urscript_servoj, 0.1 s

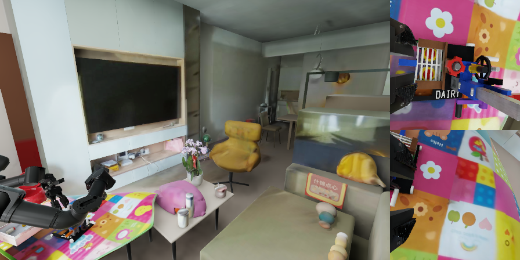R joints -55 -42 41 -91 -127 67 -56, 515 -129 239, 35 38 -86, 27 -92 -29, 46. L joints -38 50 -47 -119 11 61 -61, 406 126 147, 4 -49 -87, -98 -18 6, 26. Camera -243 -1218 1021, 89 39 -24, 41 -91 0
servoj([-0.9621, -0.7333, 0.7124, -1.5874, -2.2159, 1.1705, -0.9788]) # right
rq_move(113) # right
servoj([-0.6667, 0.8645, -0.8129, -2.0784, 0.1834, 1.0653, -1.0614]) # left
rq_move(176) # left

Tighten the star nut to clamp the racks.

rq_move(112) # right
servoj([-0.7113, 0.7464, -0.8089, -2.1506, 0.1832, 1.3491, -0.9865]) # left
rq_move(170) # left
